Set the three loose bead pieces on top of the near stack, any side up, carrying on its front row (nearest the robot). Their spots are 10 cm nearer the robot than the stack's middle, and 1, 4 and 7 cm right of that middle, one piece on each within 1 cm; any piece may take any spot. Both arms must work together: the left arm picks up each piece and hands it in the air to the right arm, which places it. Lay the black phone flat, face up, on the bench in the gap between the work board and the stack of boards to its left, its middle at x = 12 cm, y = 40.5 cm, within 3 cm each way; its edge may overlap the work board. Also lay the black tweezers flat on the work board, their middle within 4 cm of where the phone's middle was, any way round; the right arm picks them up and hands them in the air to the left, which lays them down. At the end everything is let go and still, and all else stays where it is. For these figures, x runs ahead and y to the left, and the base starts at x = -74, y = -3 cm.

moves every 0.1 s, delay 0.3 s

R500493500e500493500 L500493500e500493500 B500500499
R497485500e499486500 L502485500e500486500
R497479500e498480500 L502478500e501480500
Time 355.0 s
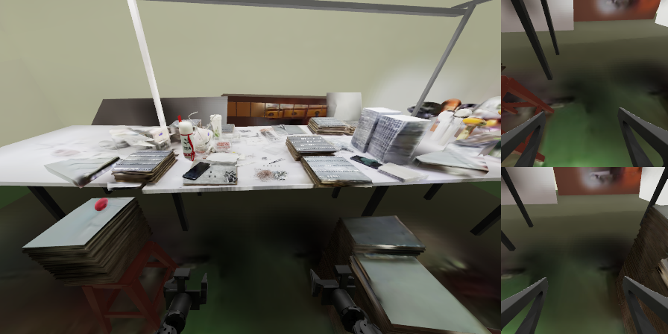C530 R572654327497536593600503502089e568643168 L452657327501539592600502498089e455642168 E500531

R498478500e499478500 L501477500e500478500
R498478500e499478500 L501477500e500478500
R498478500e499478500 L500477500e500478500
R498478500e499478500 L500477500e501478500
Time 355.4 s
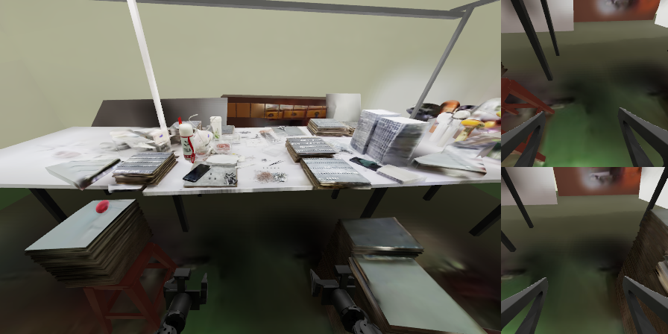C531 R568656326495536593600503505089e568646167 L447660322498539592600502501089e456646164 E500531

R498477500e499477500 L501476500e501478500
R498477500e499477500 L501476500e500477500
R499477500e499477500 L501477501e500477500
R499477500e499478500 L501477501e500478501
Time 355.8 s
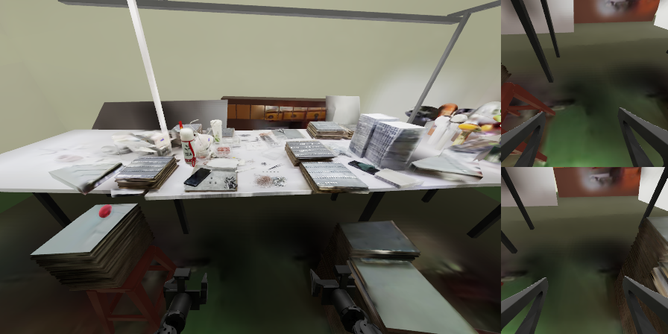C531 R572658330495536593600503504089e570647171 L451661327499539592600502500089e458647169 E500531

R498478500e499478500 L501476500e500478500
R498478500e500478500 L501476500e500478500
R499478500e500478501 L501477500e501477500
R499477500e499477500 L501477500e501477500
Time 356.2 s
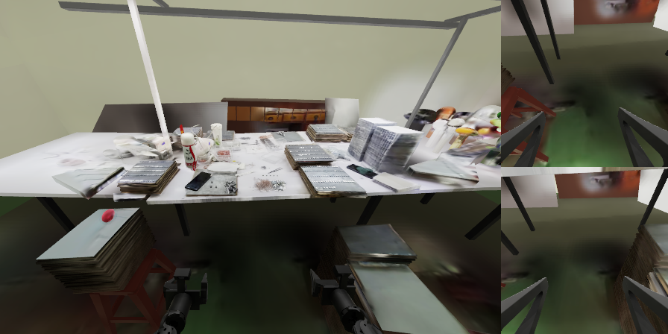C531 R573656329494536593600503505089e573646170 L452660324498539592600502501089e461645166 E500531

R499477500e499477500 L501476500e500477500
R499477500e499478500 L501476500e500477500
R499478500e500478500 L501477500e500478500
R499478500e500478500 L501477500e500478500
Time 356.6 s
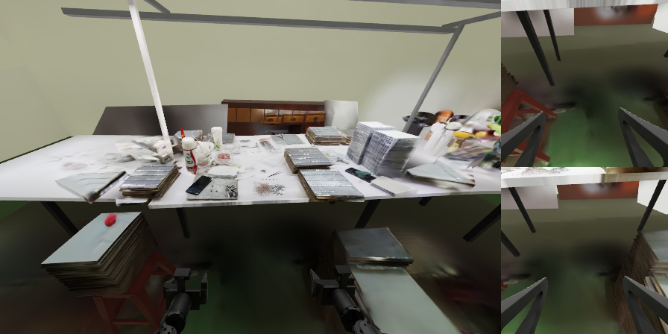C531 R571658327496536593600503504089e569647168 L450661325499539592600502500089e457647166 E500531

R499478500e499478500 L501477500e500478500
R499478500e499477500 L501477500e501477500
R498477500e499477500 L501477500e501477500
R498477500e500477500 L500477500e500477500
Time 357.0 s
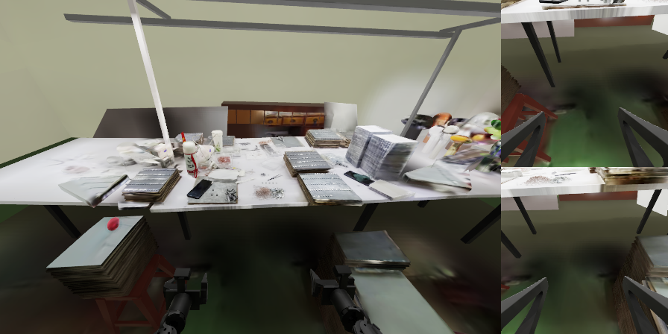C531 R572658329495536593600503505089e572648169 L452662325498539592600502501089e460647166 E500531

R499477500e500478500 L500477500e500478500
R499477500e499478500 L500477500e500478500
R499478500e499478500 L500477501e500478501
R499478500e499477500 L501478501e500477500
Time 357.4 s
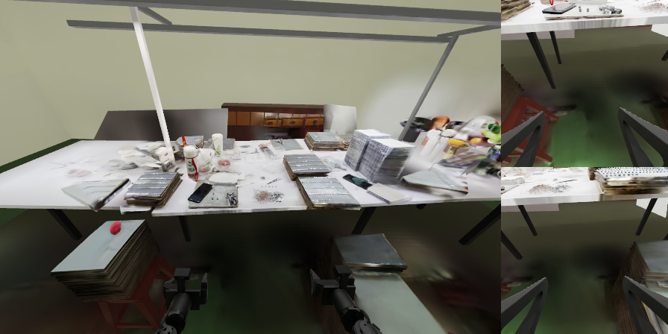C531 R574661328495536593600503504089e573651169 L454665325499539592600502500089e460650167 E500531

R499478500e499477500 L501478500e500477500
R499477500e500478500 L500477500e500477500
R499477500e500478500 L500477500e500478500
R499477500e499478500 L500477500e500478500
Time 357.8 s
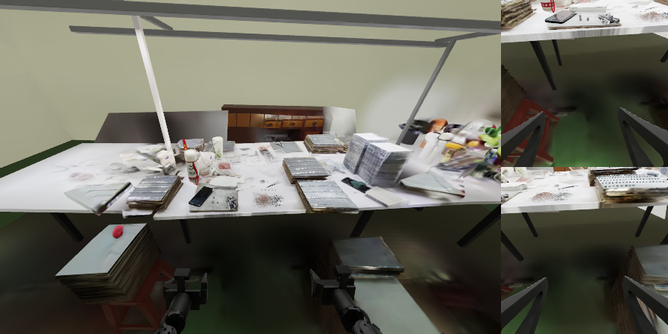C530 R573655328495536593600503504089e572645169 L452659325498539592600502501089e460644166 E500531

R498478500e499478500 L500478500e500477500
R498478500e499478500 L500478500e500477500
R499477500e500478500 L500477500e500477500
R499477500e500478501 L501477500e500478500
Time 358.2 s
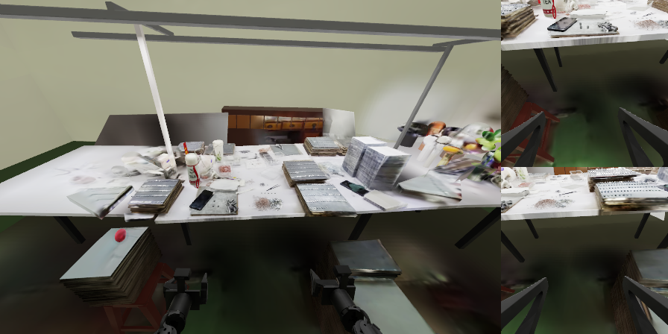C531 R574658328496536593600503503089e571647169 L453662326500539592600502499089e459647168 E500531

R499477500e499478500 L500477500e500477500
R499478500e499478500 L500478500e500477500
R499478500e499477500 L500477500e500477500
R499477500e500478500 L500477500e500477500
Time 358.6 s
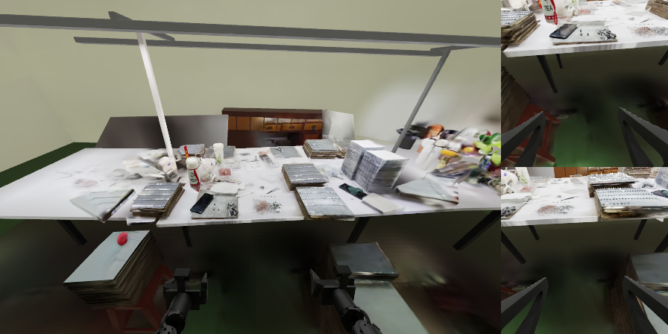C532 R572658327496536593600503504089e570647167 L451662324499539592600502500089e458647165 E500531

R499477500e500478500 L500477500e500478500
R499477500e499478500 L500478500e500478500
R499478500e499478500 L500478500e500477500
R498477501e499477500 L500478500e500477500
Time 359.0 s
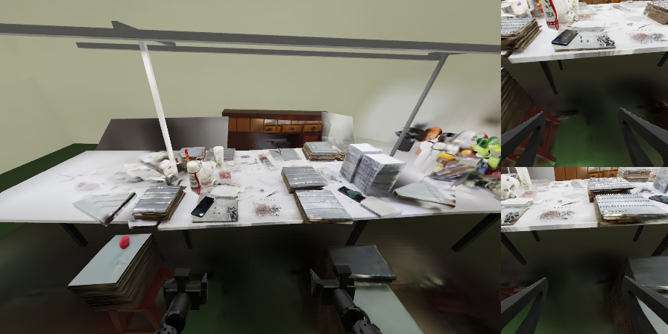C531 R571659325495536593600503505089e571649166 L450663322498539592600502501089e458648163 E500531

R498477500e500477500 L500478500e500477500
R499477500e500478500 L500477500e500478500
R499478500e499478500 L500477500e500478500
R499478500e499478500 L500478500e500478500
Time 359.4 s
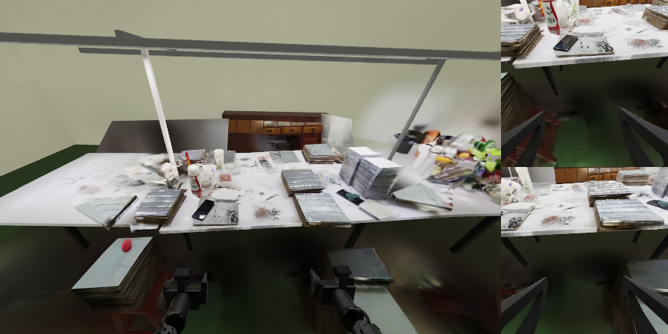C531 R572656331496536593600503503089e570645172 L451659329500539592600502500089e457645170 E500531

R499477500e499477500 L500478500e500477500
R499477500e500477500 L500478500e500477500
R499478500e500477500 L500478500e501477500
R499485500e499485500 L500485500e500485500
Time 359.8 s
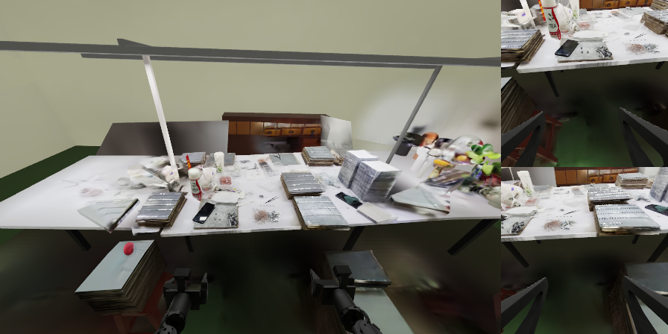C530 R572656329496536593600503504089e571646169 L452660326499539592600502500089e458645168 E500531

R499491500e499492500 L500491500e500492500
R498496500e499497500 L500496500e500497500
R499498500e500499500 Le500499500
Re500499500 Le500499500
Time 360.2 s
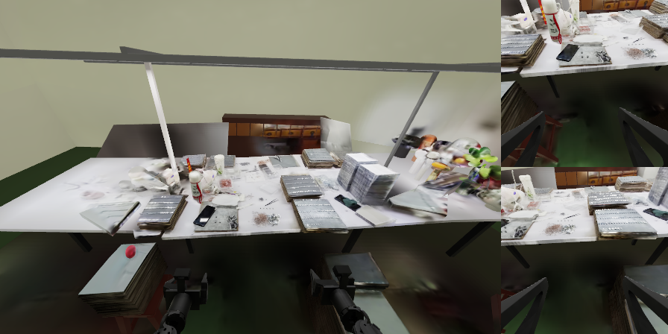C531 R573659331495536593600503504089e572649172 L452663328499539592600502501089e459648169 E500531

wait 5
B505500500
B510499500
B515499499
B518498499
B520498500
B520497500
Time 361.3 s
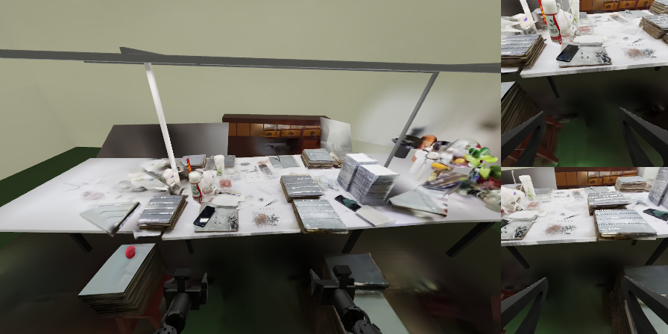C531 R573660332495536593600503504089e572649173 L452663328499539592600502501089e459649170 E500531

B520497500
B520497500
B520497500
B520497500
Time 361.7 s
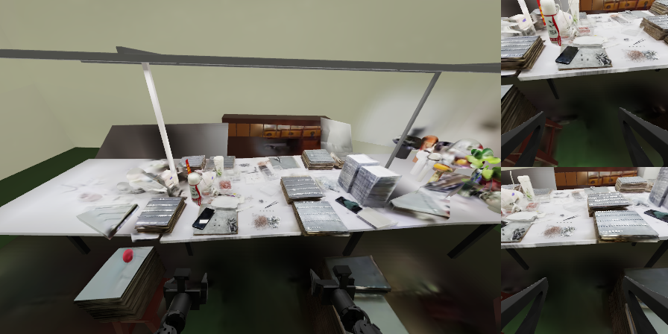C531 R570655329495536593600503504089e569645170 L449659326499539592600502501089e457644168 E500531

B520497500
B520497500
B520496500
B520496500
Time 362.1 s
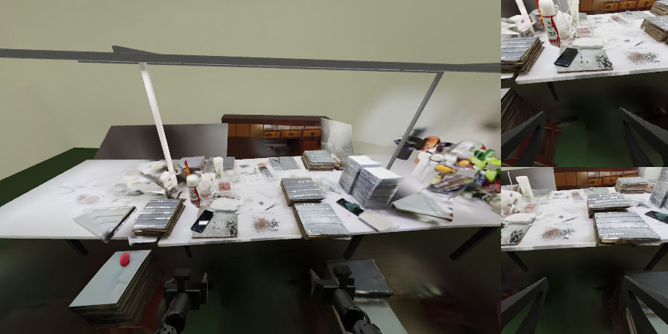C532 R572661328494536593600503505089e572651169 L451665324498539592600502501089e460650166 E500531

B520496500
B520497500
B519497500
B519497500
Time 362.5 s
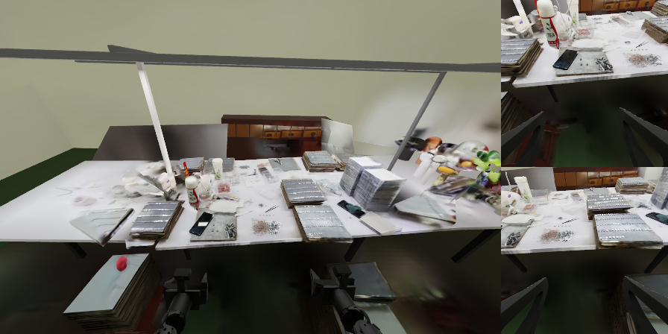C531 R572659328496536593600503503089e569649169 L451663326500539592600502499089e457648168 E500531

B519497500
B520497500
B520497500
B520497500
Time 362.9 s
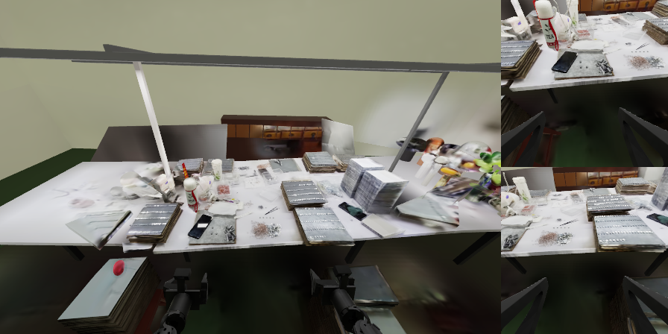C531 R575660330496536593600503504089e573650171 L454664327499539592600502500089e461649169 E500531

B520497500
B520497500
B520497500
B520497500
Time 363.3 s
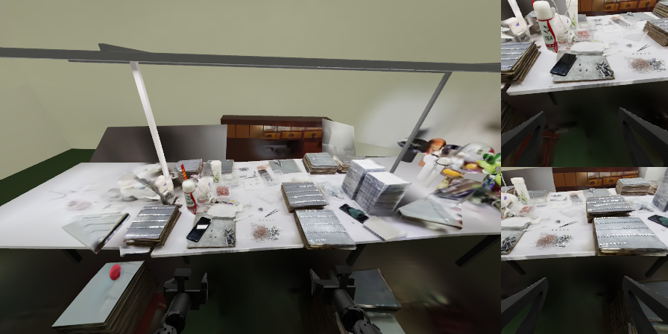C531 R569659331495536593600503504089e568649172 L448663328499539592600502500089e455648170 E500531

B520497500
B520497500
B520496500
B520496500
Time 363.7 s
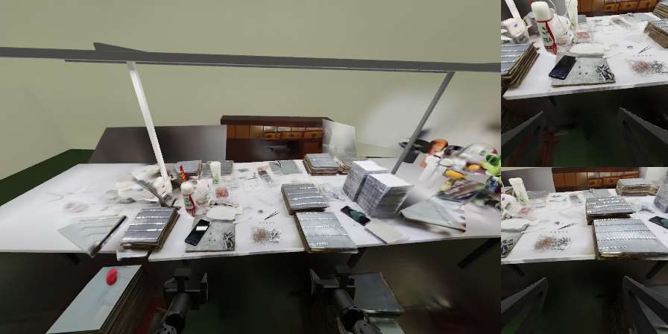C531 R572658329495536593600503504089e571647170 L451662325499539592600502501089e459647167 E500531

B520496500
B520497500
B520497500
B520497500
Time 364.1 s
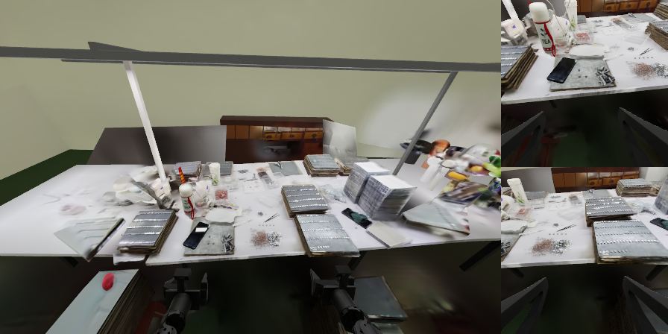C531 R571659329495536593600503504089e570649170 L450663326499539592600502501089e458648167 E500531

B520497500
B520497500
B520497500
B520497500
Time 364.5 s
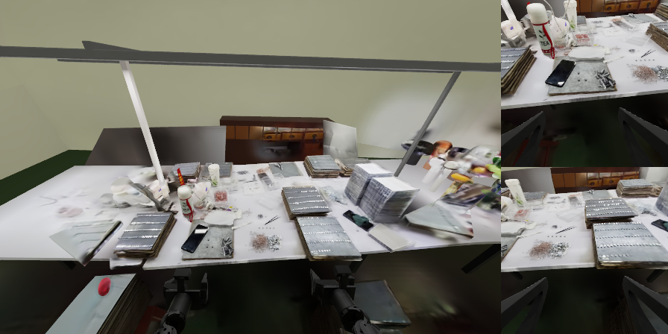C531 R573659327495536593600503504089e573649168 L452663323498539592600502501089e460648165 E500531

B520497500
B520497500
B520497500
B520497500
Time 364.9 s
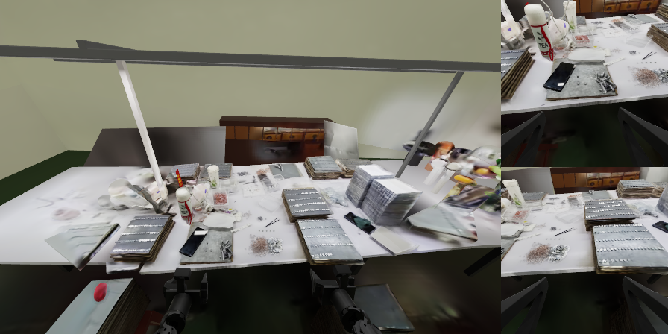C531 R572657333495536593600503504089e572647174 L451661329498539592600502501089e459646171 E500531

B520497500
B519497500
B519496500
B519496500
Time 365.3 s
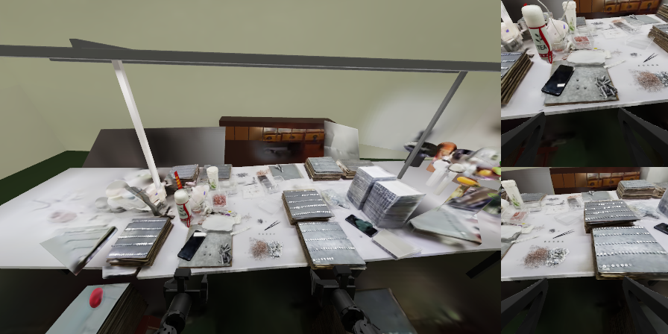C531 R574659330494536593600503505089e574648171 L453662326498539592600502502089e462648167 E500531

B520496500
B520497500
B520497500
B520497500
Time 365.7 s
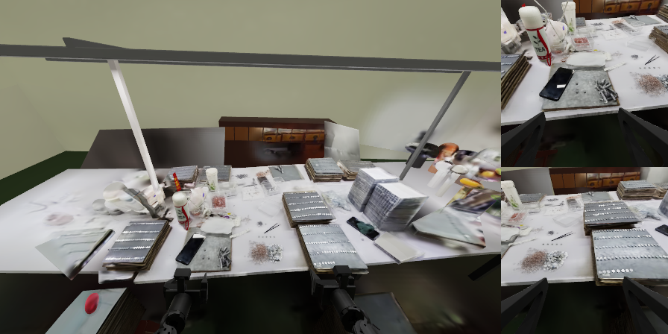C531 R573660330496536593600503503089e570649171 L452663328500539592600502500089e458649170 E500531

B520497500
B520497500
B520497500
B520497500
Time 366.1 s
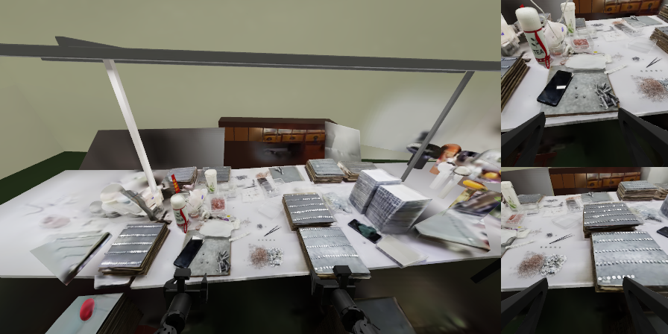C531 R575658325495536593600503504089e575648166 L454662321499539592600502501089e462647163 E500531

B520497500
B520497500
B520497500
B520497500
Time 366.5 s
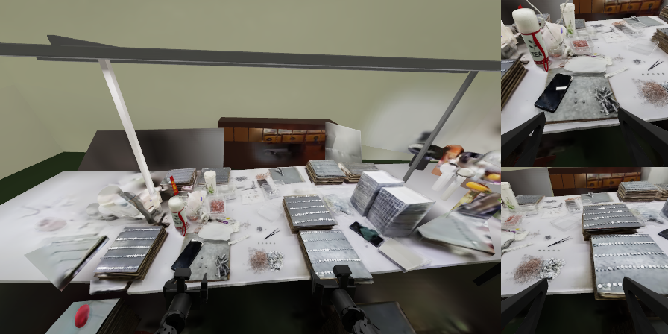C530 R572657330495536593600503505089e572647171 L451661326498539592600502501089e460646168 E500531

B520497500
B520497500
B515497500
B510497500
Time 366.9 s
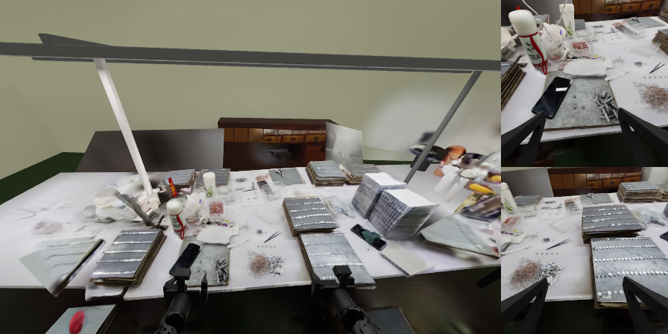C531 R574657330494536593600503505089e575647170 L453661325498539592600502502089e462646167 E500531

B505498500
hold
hold
hold
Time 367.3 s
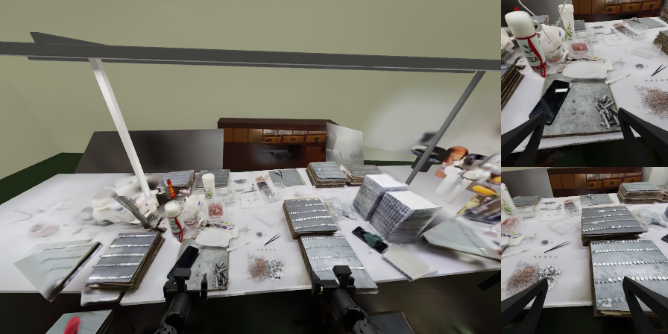C531 R574660328495536593600503505089e574649168 L453663324498539592600502501089e462649165 E500531

R491502506500490501500 L502504503494504508500
R482505511501479502500 L503508506489508517500
R482507514502475502490 L501506510488512521500
R488505515502476501490 L499503511488513521500
R484505515502476502485 L498506510487513521488
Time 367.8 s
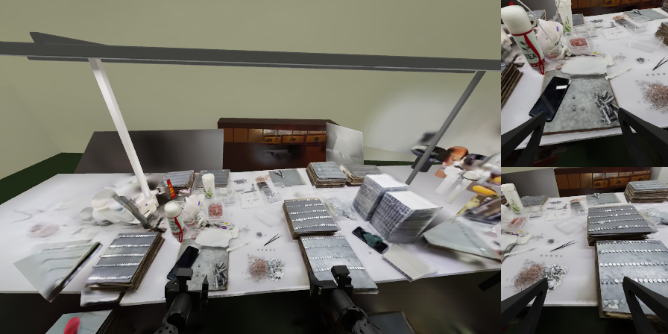C531 R570661328484536592599506515089e578650170 L454666323498545589600508498089e458649167 E500531

R484505515503476502491 L500507510487514520488
R483505515504476503485 L499507511486516520486
R484505515505476503490 L496507512486517521493e470500540
R485505517505476503485 L496508512485519521489e492505538
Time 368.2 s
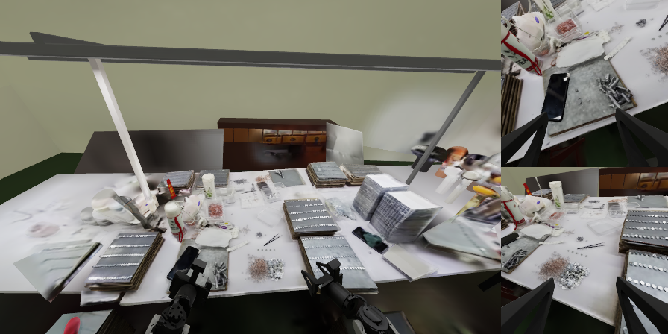C531 R562664333452532581587509548071e597651180 L456669326499560580592531477080e439650176 E500531

R485505517505477503491 L499509512484519520493e503508538
R485503518506477504485 L502510511483521519488e484500545
R485503518506477505490 L501510512482522519492e464492554
R484503519506477506485 L497508514483523518488e452484559
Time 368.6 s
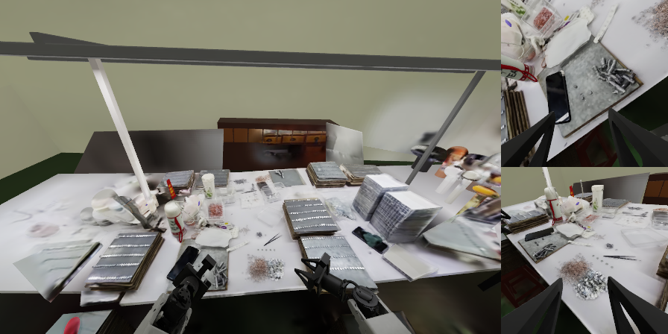C531 R553667337424524560563510577051e609651196 L456673329500573569576544453063e426650189 E500531

R486502518506480506491 L491505517486523518493e453480559
R490500515505486504500 L489499515492514512500e476488536
R488500515505487504500 L493500513492514508493e486491530
R489499509503490504500 L500502506495510504492
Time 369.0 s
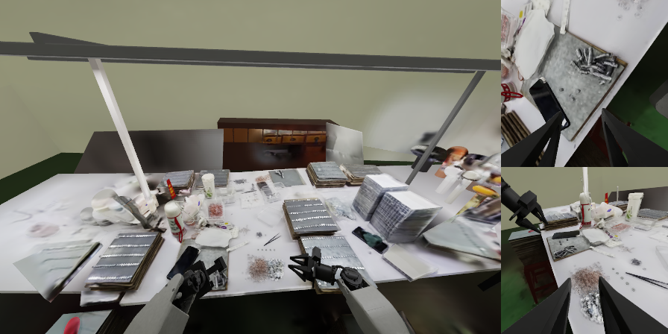C531 R546670341407514533534508594030e612651215 L460679330502587550550542424046e419649203 E500531

R486502511503488504500 L501506505493513505500
R487498508503490504500 L497502505495509503500e504500511
R482501511503490503500 L496502509493513504493e503499518
R474499510504488504500 L500505511491517504493
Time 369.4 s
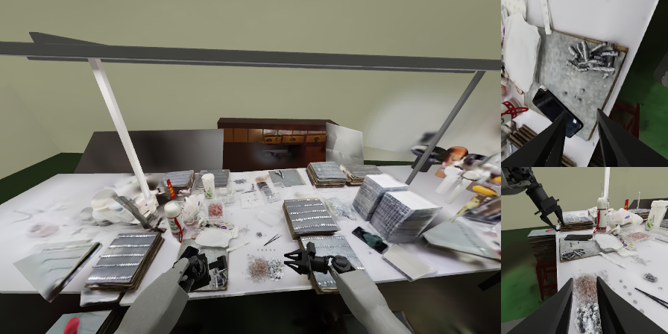C531 R541672344401507515516504599028e609651230 L459680333502592539530537412037e412645216 E500531

R477499509502493503500 L506514506486522505500
R479494507501498502500 L496507514489521506500
R487496501 L492506517489521506500
R494499500 L493510515489521505500e490481541
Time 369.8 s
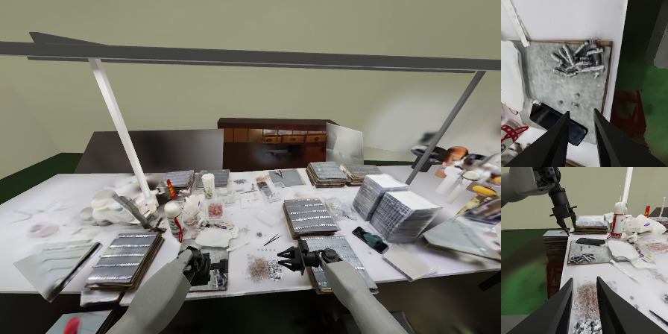C531 R534674347400503500500501600028e603650240 L460685334504597525507525403029e411644223 E500531

R496499501 L493516514490519505500e492482537
R496499501e504497502 L487519514491517505500
R497499501e505497502 L486515514495509503500
R498500499 L491512509
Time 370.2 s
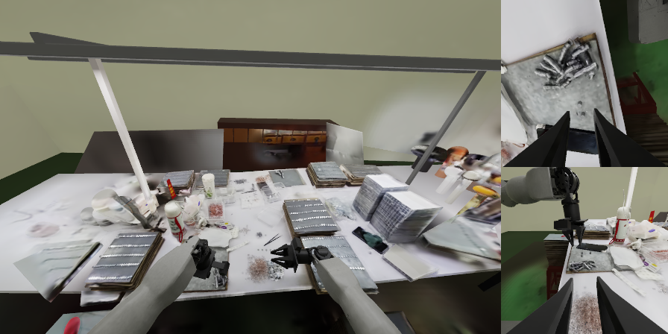C531 R528672347400500498498500600028e600650243 L460691337503600507475507403029e408640237 E500531

R500498501 L496508504e495493506
R501497502 L500506500e493492505
R501498502 L496503500
R501498502 L492499506
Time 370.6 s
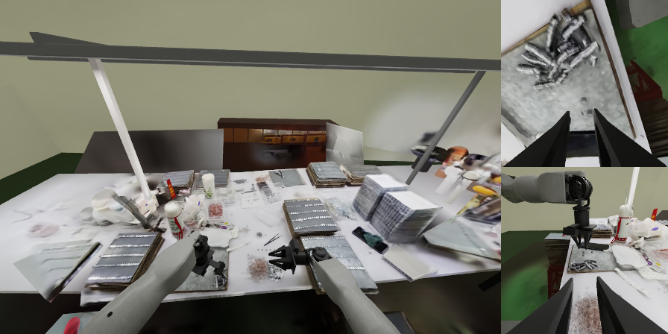C531 R526674346400501498498501600028e600650243 L455697342500600500464500407029e407637244 E500531

R501498501 L494499505
R501498501 L497500502
L498500501e494493504
Le494493504
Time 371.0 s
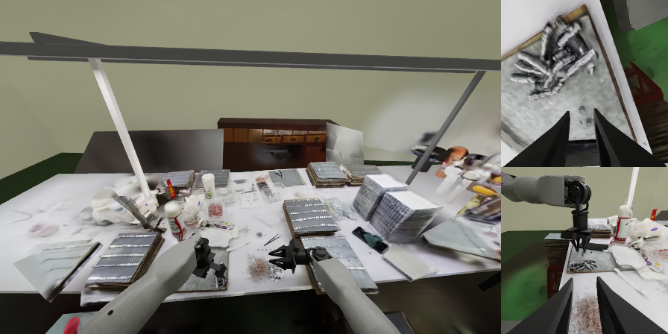C531 R526673347400501498498500600028e600650243 L456699341500600499463500407029e406636245 E500531

L496497502
L497496503
L497497502
hold
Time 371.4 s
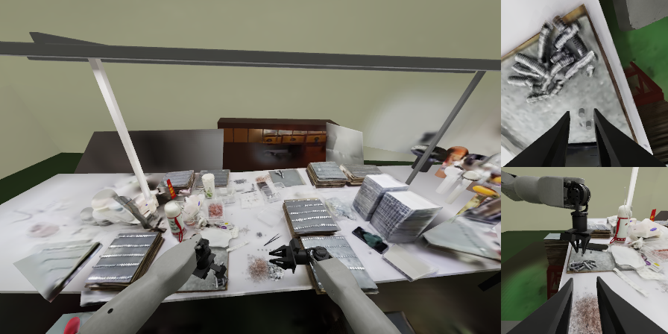C531 R526673347400501498498500600028e601650243 L456700340500600499463499407029e405634245 E500531

hold
hold
hold
hold
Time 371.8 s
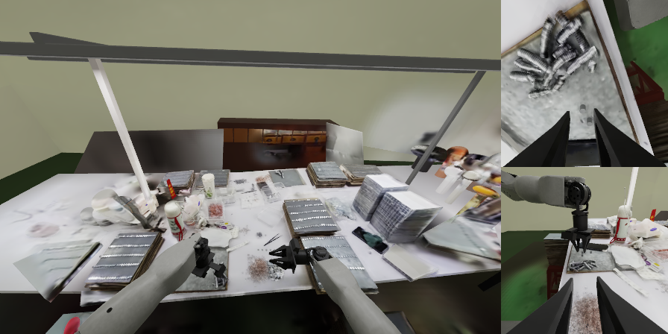C531 R526673347400501498498500600028e601650243 L455700341500600500463500407029e405634246 E500531

L498503501
L496507502
L497506501
L499505500
L499506500
L499505499e496495503
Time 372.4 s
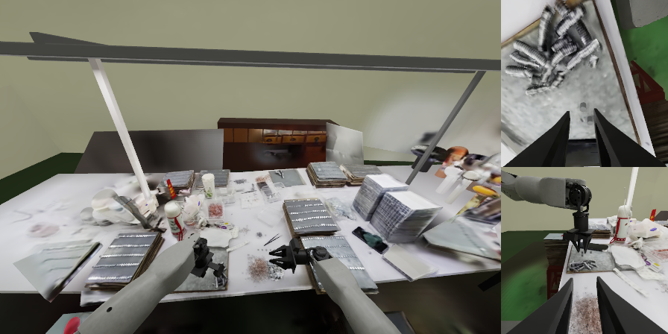C531 R526673347400501498498500600028e601650243 L453701342500600500465500406029e405634246 E500531

L501504499e496494503
L499502500
L496500503
L497501502
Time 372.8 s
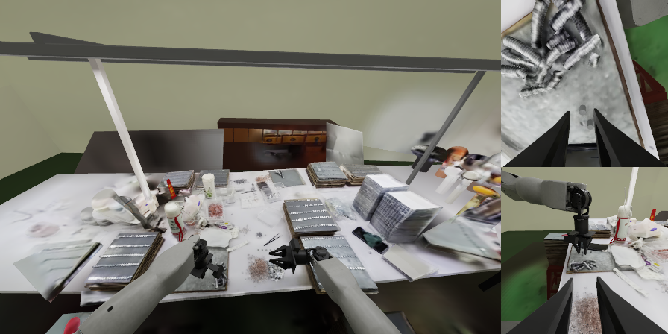C531 R526673347400501498498500600028e601650243 L453704342500600499463500407029e404634246 E500531

L498502501
hold
hold
hold
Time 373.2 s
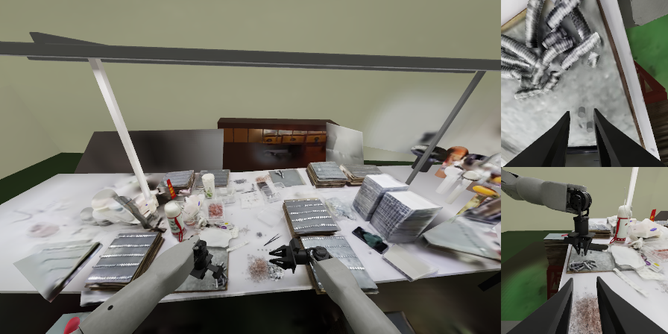C531 R526673347400501498498500600028e601650243 L452705342500600500464500407029e404633246 E500531

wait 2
L501500500500500500478
L500500500500500500478
L500499499500500500491
hold
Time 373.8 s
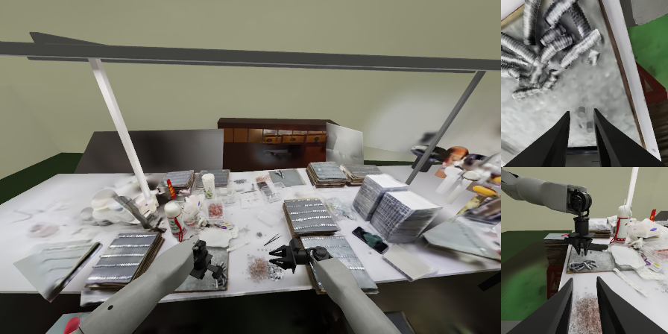C531 R526673347400501498498500600028e601650243 L452705342500600500464500407023e404633246 E500531

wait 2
L500494500
L500489500
L507480500500499495500
L513472502500497490500
L524474503500495483500
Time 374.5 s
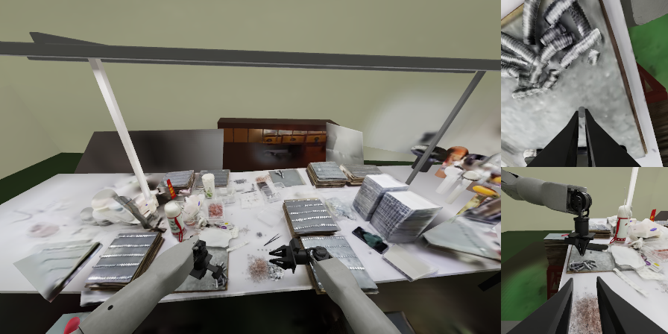C531 R526673347400501498498500600028e601650243 L452705342500600500464499407008e404633246 E500531

L533482501499494477500
L539489496497495474500
L543492494496495474500e513512490
L544491496496495474500
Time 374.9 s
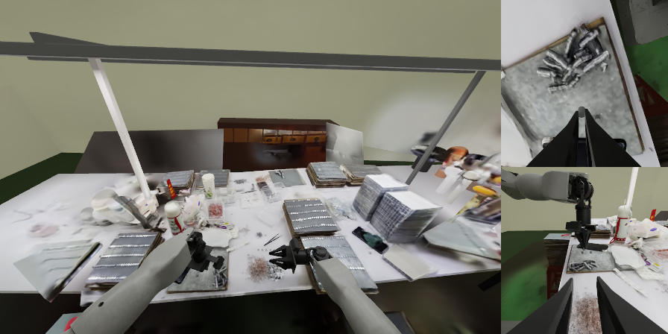C531 R526673347400501498498500600028e601650243 L458694345518598502470507405008e403633246 E500531

L540488499496495474500
L539487501496495473500
L541488499495495474500
L542489498494496474500
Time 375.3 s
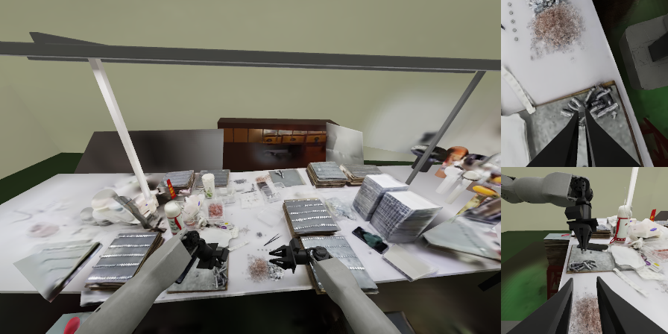C531 R526673347400501498498500600028e601650243 L475688345554584501481513403008e409638243 E500531

L543488497494497473500
L542487499494497473500
L542487499494497473500
L542487499493498473500
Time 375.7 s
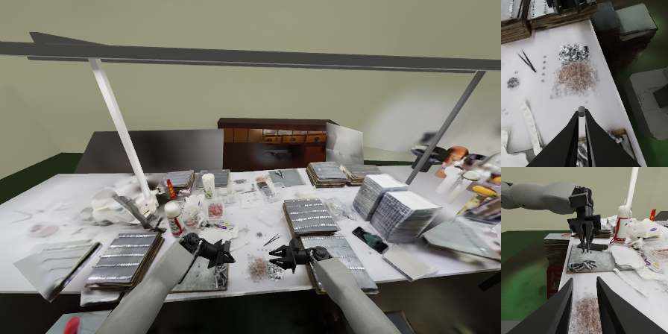C531 R526673347400501498498500600028e601650243 L490682346581558501493513401008e419644240 E500531

L544486499493499473500
L542488500494500477500
L541489500495500481500
L531493500497500489500
